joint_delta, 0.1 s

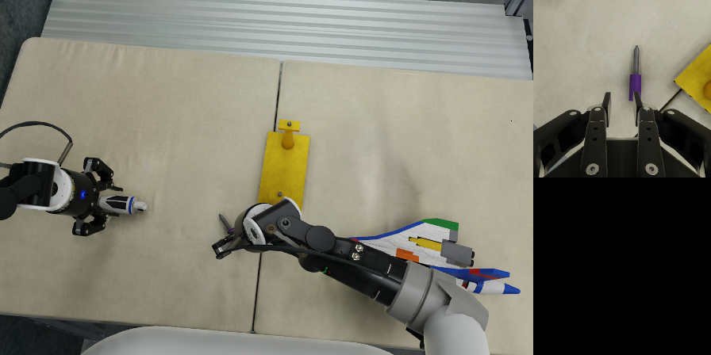R joints -44 -7 71 -86 32 29 65, 356 51 64, 12 35 -93, 63 -75 -20, 28. L joints -54 55 -82 -85 113 40 24, 411 290 62, 25 -26 -93, -96 5 -28, 46. Camera 98 -28 962, 39 3 -92, 8 -100 0

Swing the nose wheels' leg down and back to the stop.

R508496484503530508521499 L500500500500500500500501
